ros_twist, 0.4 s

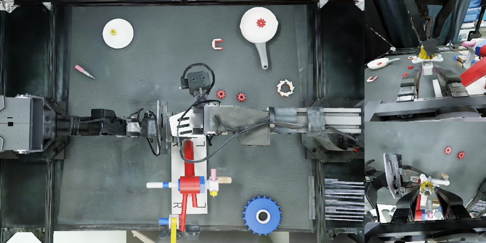R 6 -42 161, 1 4 -100, 15 -99 -4, 39. L 6 -35 105, 0 -100 1, -100 0 0, 28. Camera -21 -3 832, 6 1 -100, 0 -100 -1

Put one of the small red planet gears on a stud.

right_twist: {linear: {x: 0.035, y: -0.025, z: 0.083}, angular: {x: 0.06, y: 0.01, z: -0.17}}
right_gripper: {position: 0.039}
left_twist: {linear: {x: 0.000, y: 0.000, z: -0.001}, angular: {x: 0.00, y: 0.00, z: 0.00}}
left_gripper: {position: 0.000}
